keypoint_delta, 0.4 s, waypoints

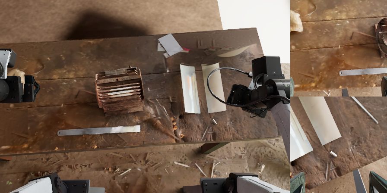R 329 681 267, 5 96 26, 92 5 -38, 74. L -350 554 262, 0 88 48, 100 -1 1, 98. Camera 872, 1 92 39, 100 -1 0

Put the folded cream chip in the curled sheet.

R486549507524507490482505462
